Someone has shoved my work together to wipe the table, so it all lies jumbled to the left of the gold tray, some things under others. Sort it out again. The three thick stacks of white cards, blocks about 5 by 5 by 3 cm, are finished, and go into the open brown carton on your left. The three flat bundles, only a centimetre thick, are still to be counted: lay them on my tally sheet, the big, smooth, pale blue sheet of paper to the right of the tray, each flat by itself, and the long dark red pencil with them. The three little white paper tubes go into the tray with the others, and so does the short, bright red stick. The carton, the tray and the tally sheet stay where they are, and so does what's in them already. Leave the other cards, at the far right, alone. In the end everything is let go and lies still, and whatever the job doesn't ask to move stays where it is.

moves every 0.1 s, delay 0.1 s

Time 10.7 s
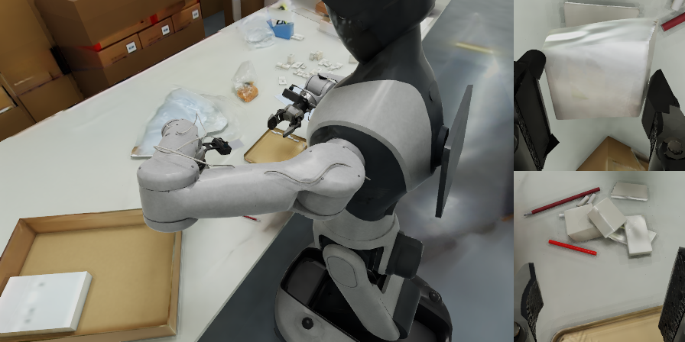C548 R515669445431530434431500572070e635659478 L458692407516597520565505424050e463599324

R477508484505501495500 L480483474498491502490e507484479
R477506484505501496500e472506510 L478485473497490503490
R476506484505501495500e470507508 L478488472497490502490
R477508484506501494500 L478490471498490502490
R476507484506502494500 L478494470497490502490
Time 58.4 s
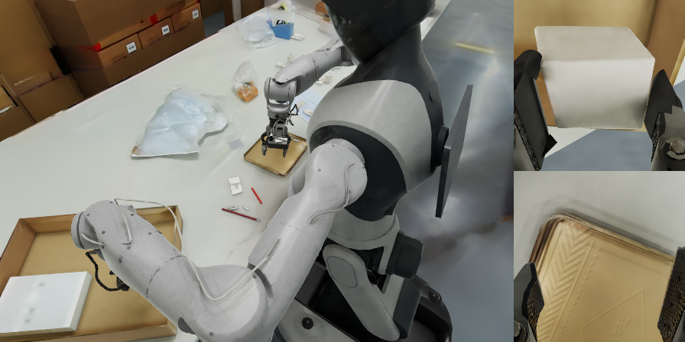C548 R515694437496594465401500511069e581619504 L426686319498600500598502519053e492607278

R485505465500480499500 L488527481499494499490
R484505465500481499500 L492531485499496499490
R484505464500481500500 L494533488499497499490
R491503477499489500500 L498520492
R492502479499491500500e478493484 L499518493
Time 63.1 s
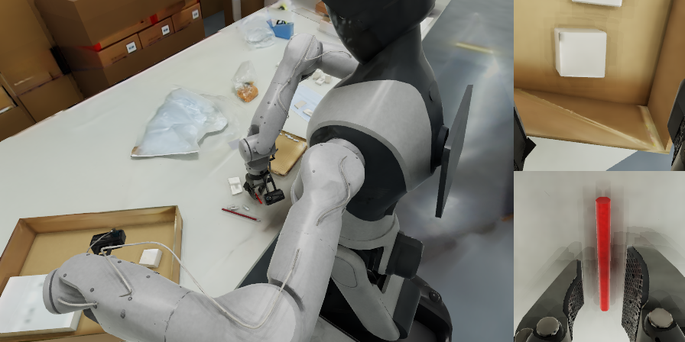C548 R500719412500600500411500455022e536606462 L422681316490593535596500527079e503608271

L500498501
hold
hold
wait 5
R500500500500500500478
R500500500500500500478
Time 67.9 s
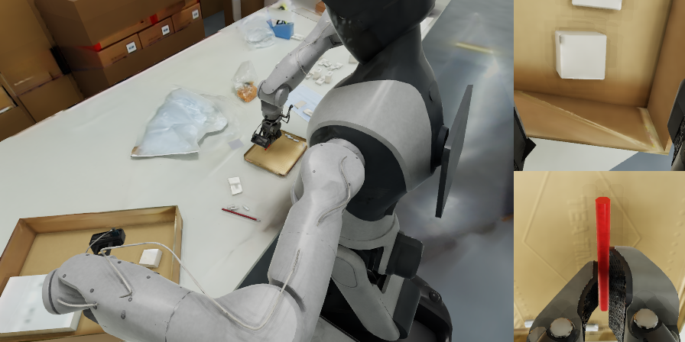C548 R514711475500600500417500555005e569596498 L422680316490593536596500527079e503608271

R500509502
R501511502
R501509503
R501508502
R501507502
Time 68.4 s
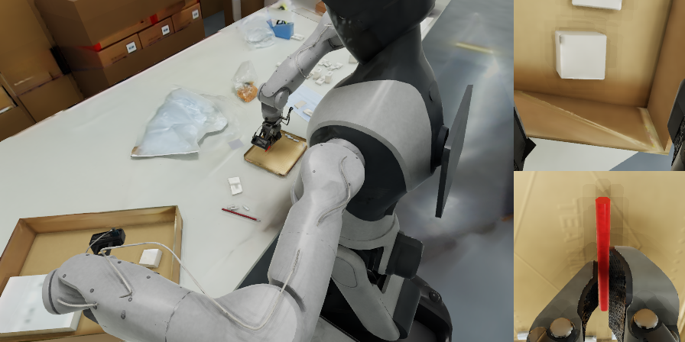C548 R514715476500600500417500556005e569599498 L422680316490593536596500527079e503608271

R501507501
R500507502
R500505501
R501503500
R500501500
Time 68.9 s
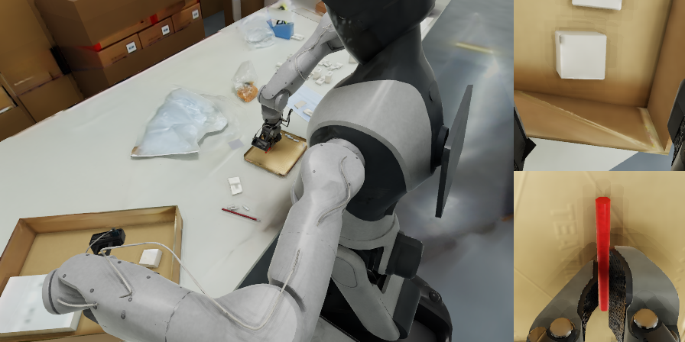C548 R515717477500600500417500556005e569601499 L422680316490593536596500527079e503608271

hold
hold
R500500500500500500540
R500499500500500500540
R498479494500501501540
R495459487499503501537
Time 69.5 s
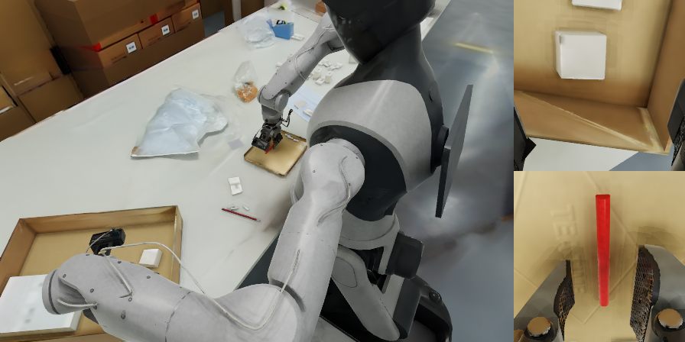C548 R515715476501600500417501556046e569599498 L422680316490593536596500527079e503608271

R488458477498508502524
R485467471498512503511
R487478466497513503500e497500498
R487483466497513503500e496504499
R489490465496513502500
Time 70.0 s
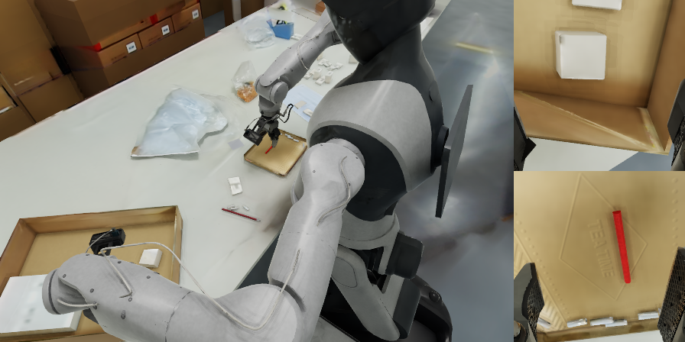C548 R509701464496600497430499571069e569594497 L422680316490593536596500527079e503608271

R488494464496513502500
R488497463497514503500
R488499463497514503500
R489500462496514503500
R489500463496515503500e486518494
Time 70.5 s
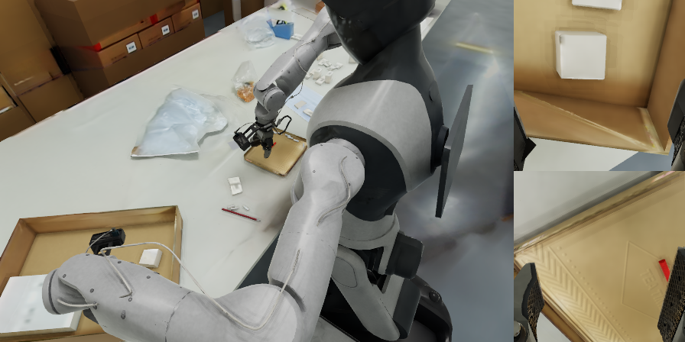C548 R503698447489599494452501588069e563597494 L422680316490593536596500527079e503608271

R489500462497515503500e485520494
R490501461497516503500
R489500460497515504500
R489500461497515504500
R489500461497515504500
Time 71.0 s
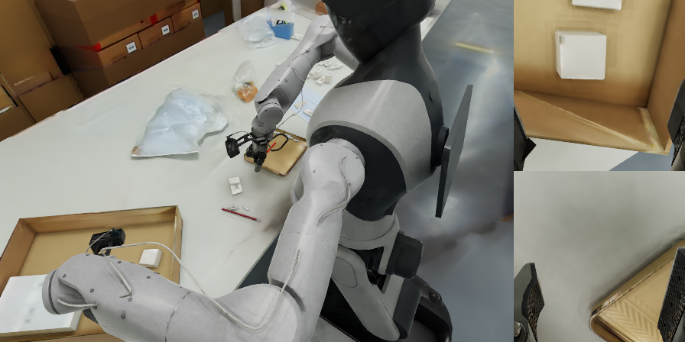C548 R496698430480598494480502598069e555605490 L422680316490593536596500527079e503608271

R490500462498514504500
R490500461498514504500
R489500460498514503500
R488500463500513504500
R485499467503514505500e470460446
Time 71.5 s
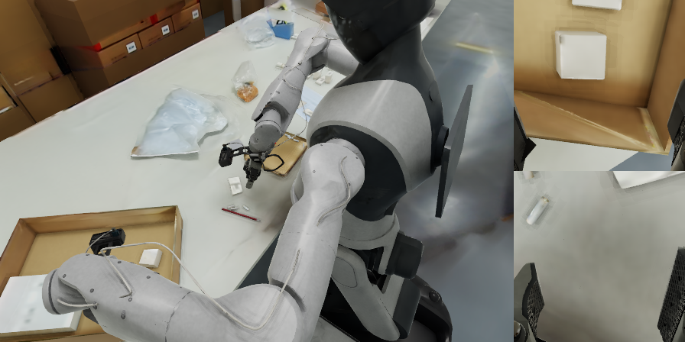C548 R490699411472596497510506599069e544608477 L422680316490593536596500527079e503608271

R490499480503508503500e481470459
R490498480502507503500e486485467
R490499481502508503500
R493499478501507502500
R497500485500503501500e494492479
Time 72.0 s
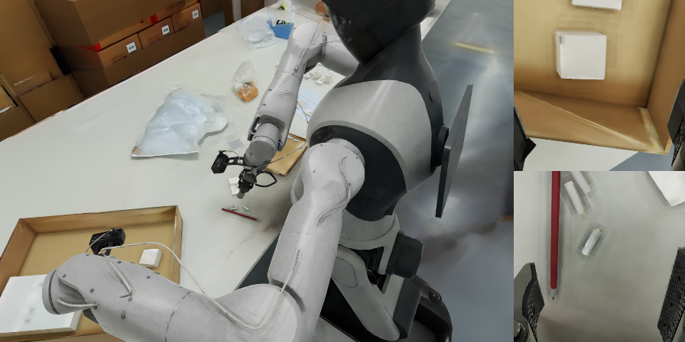C548 R486698401468595504525504597069e536600461 L422680316490593536596500527079e503608271

R496499488500502501500
R495499491501503502500
R496500489500503501500e497491481
R498500489500503500500e498486478
R495498495
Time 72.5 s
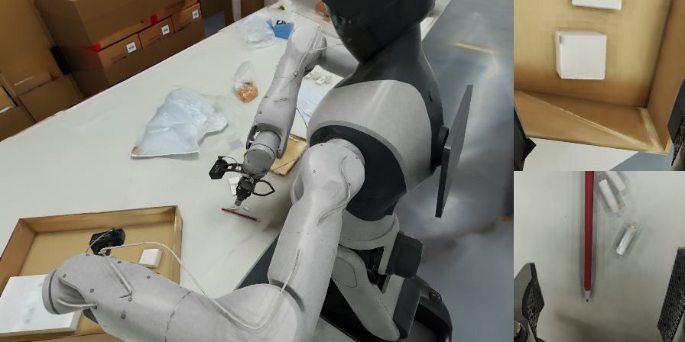C548 R485699395467594505530505595069e534598453 L422680316490593536596500527079e503608271

R496499494501502501500
R498500494e499491486
R499500492499502501500e500490484
R497499496
R498499499
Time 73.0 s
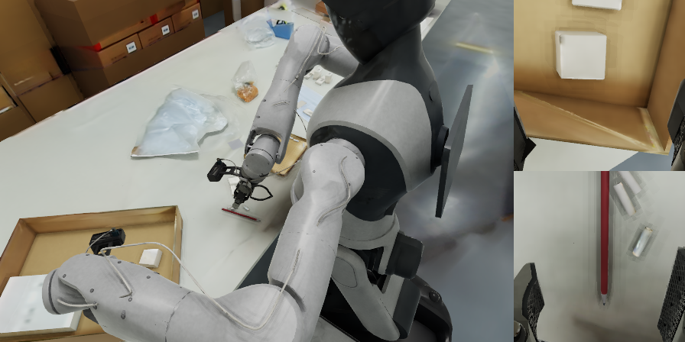C548 R483698392466594507533505594069e533594446 L422680316490593536596500527079e503608271

hold
hold
hold
R505510498498500494460
R509520497496500488460
R508524497495501486463
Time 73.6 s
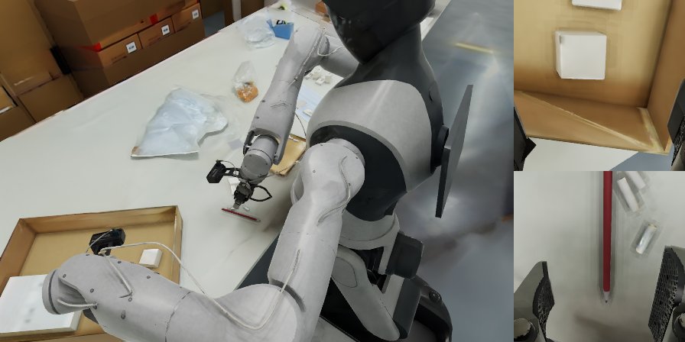C548 R485702391474596504534505594038e533596445 L422680316490593536596500527079e503608271

R507523497495501487482
R504522498496500489493
R502520499497500491500
R501517499497501493500
R501510499498500496500
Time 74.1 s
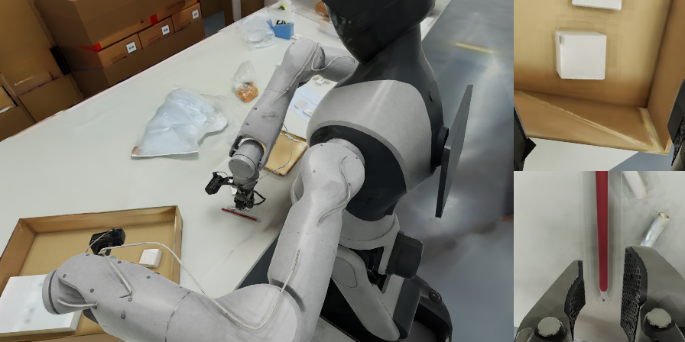C548 R487711390491600498535505594020e531602443 L422680316490593536596500527079e503608271

R500508499
R499508499
R501509499
R501508499
R500508499
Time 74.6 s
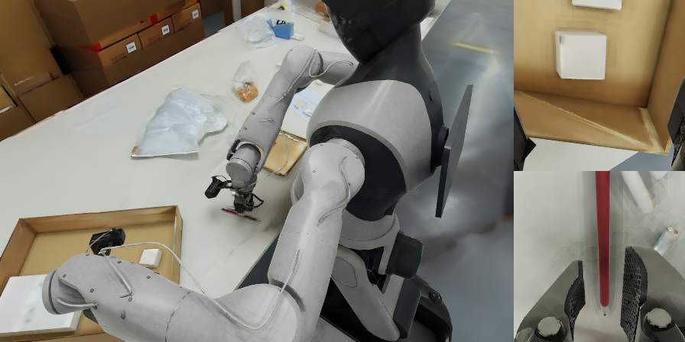C548 R487715390494600497535505594020e531606442 L422680316490593536596500527079e503608271

R500508500
R500508500
R500505500
R501502499
hold
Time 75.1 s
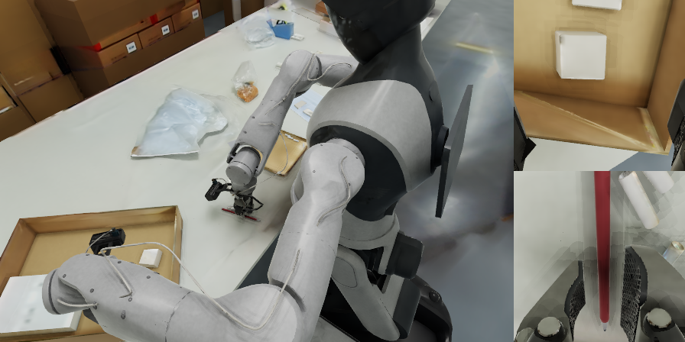C548 R487718390494600497535505594020e531609442 L422680316490593536596500527079e503608271

hold
hold
R500501500500500500480
R500500500500500500480
R500500500500500500491
R500500500500500500494
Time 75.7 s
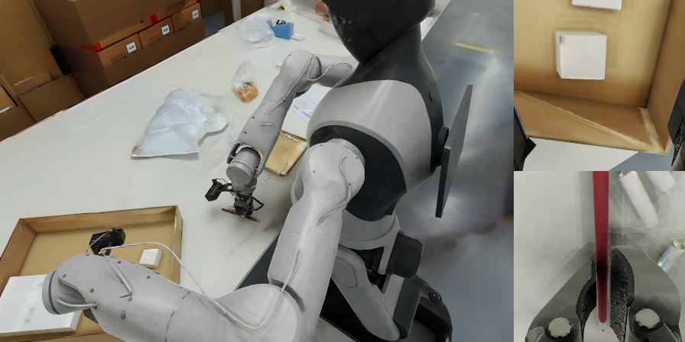C548 R487719390494600497535505594007e531609442 L422680316490593536596500527079e503608271

R500500500500500500494
R500500500500500500494
R500490500
R500480500
R498470500
R499466500
R499464500
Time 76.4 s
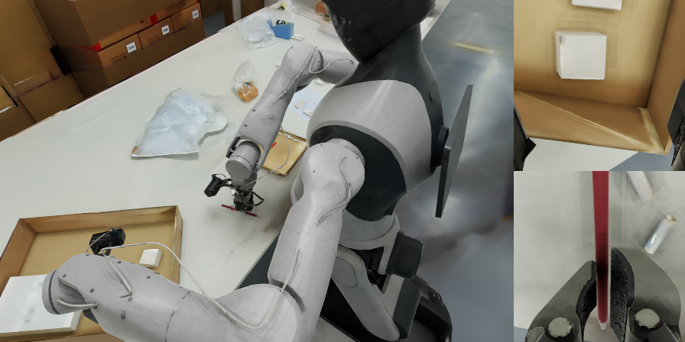C548 R487711390494600497535505594007e531604444 L422680316490593536596500527079e503608271

R499464500
R498478501
R498492501
hold
hold
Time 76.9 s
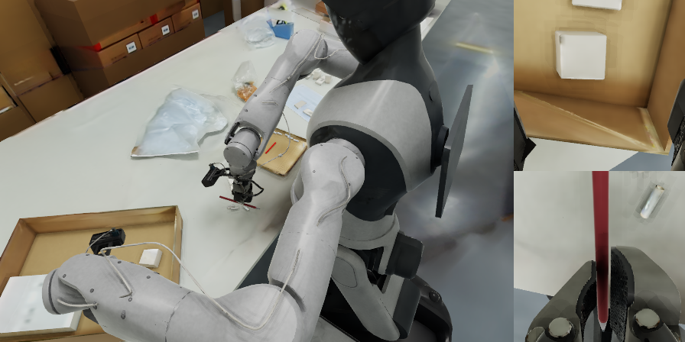C548 R487700390494600497535505594007e533596446 L422680316490593536596500527079e503608271

hold
R506492511500501500494
R512485522500502500494
R513480528500503501494
R513479528500503500494e515467517
R513480528500503500494e517464512
R512481533502502501494
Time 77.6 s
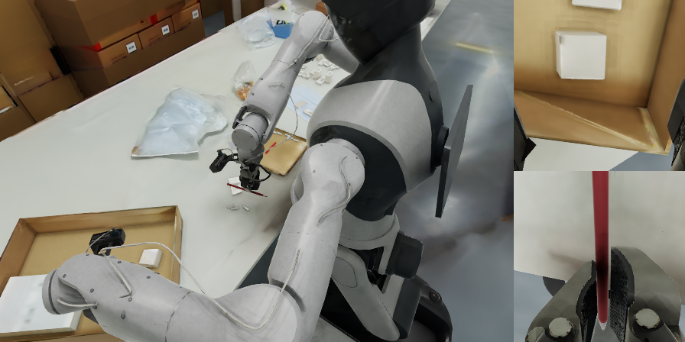C548 R493693400494600496538506592007e538587455 L422680316490593536596500527079e503608271

R514485533501502501494
R515487532500503501494
R515491533500504500494e521473510
R515493533500503500494e521471505
R515497537502503500494
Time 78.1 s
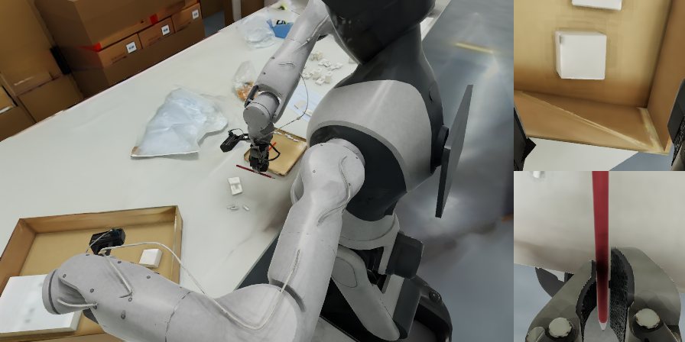C548 R501686417494600497543506590007e548575464 L422680316490593536596500527079e503608271

R517500536501503500494
R517503534500503500494
R516503533500504500494e518489512
R516504533500504500494e517489511
R517504534501504500494
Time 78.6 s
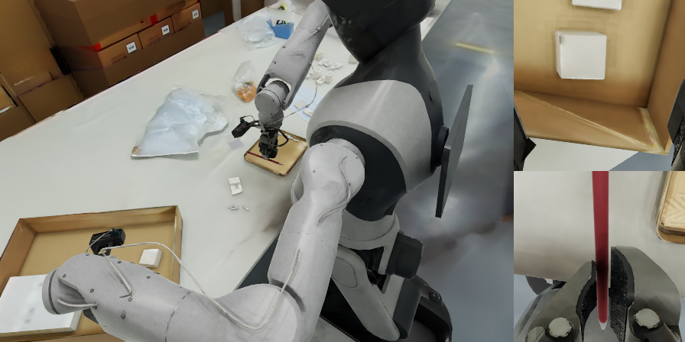C548 R509687432494600497547505588007e556569470 L422680316490593536596500527079e503608271

R518504533500504500494
R517504533500503500494
R517505533500503500494
R517505533500504500494
R517504533500504500494
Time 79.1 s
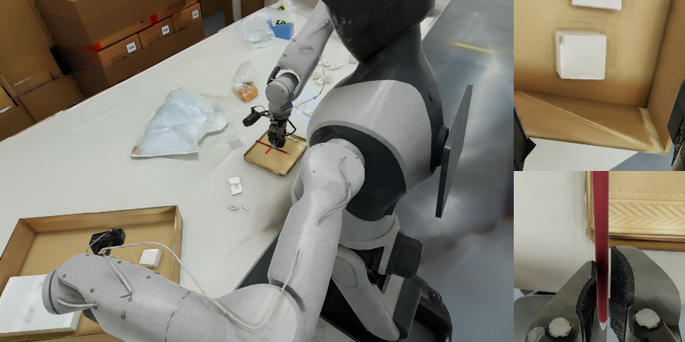C548 R517690448493600498551505586007e565567478 L422680316490593536596500527079e503608271

R517504533500504500494e524504521
R517504532500504500494e524505521
R518505531499505500494
R518505531500504500494
R517505532500504500494
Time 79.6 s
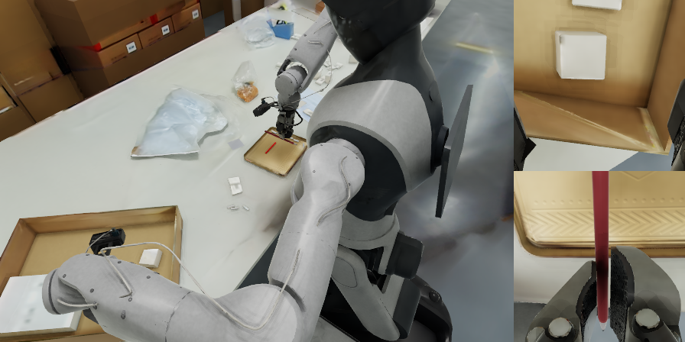C548 R526692464493600499556505583007e576568487 L422680316490593536596500527079e503608271

R517504532500504500494
R517504533500504500494e525506514
R517504533500504500494e525507514
R516505532499505500494
R516505532500505500494
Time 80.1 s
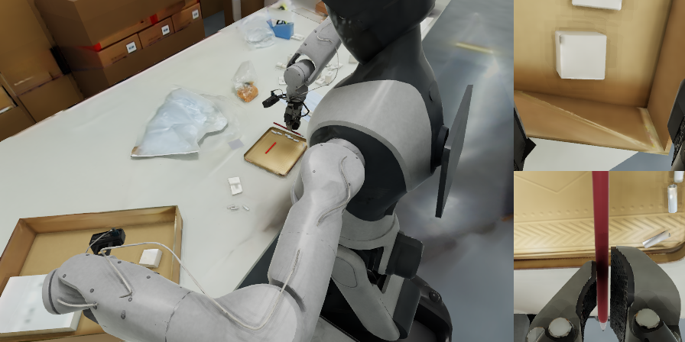C548 R534694480494600499561505579007e587570492 L422680316490593536596500527079e503608271

R516505533500504501494
R517504533500504501494
R517504534500504500494
R516504534500504500494e519508507
R517505534501504500494e520509508
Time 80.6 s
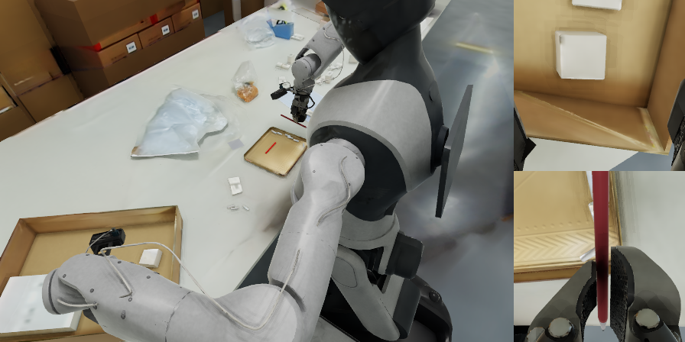C548 R542697496493600499565505576007e595571495 L422680316490593536596500527079e503608271

R516505532500504500494
R517505532500504500494
R517505534501504500494
R517505534500503500494
R517504534500503500494
